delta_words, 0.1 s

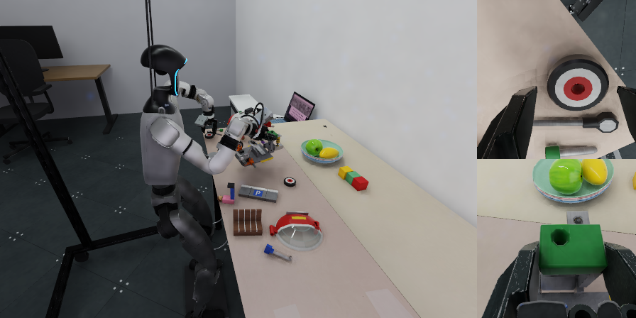R 135 426 866, 77 45 44, 44 11 -89, 40. L -155 561 1169, 0 100 -1, -88 0 47, 60. Camera 587, 0 53 85, 100 0 0

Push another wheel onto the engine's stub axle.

R right 0 tipaway 0 close 40 L left 1 down 9 away 1 tipaway 0 open 1
